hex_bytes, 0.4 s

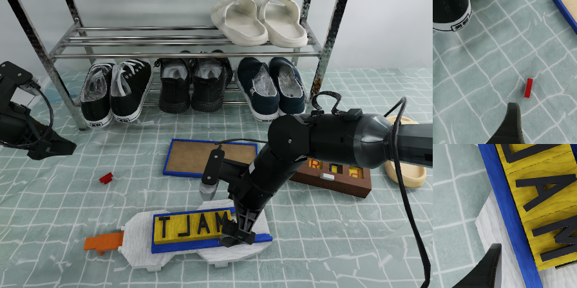R 24 448 243, -36 93 -1, 22 9 97, 92. L -291 344 341, 33 82 48, 82 0 -57, 62. Camera 527, 0 72 69, 100 0 0

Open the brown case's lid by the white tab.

6958B676B6C773DB1D04880582380D7F08018185D9
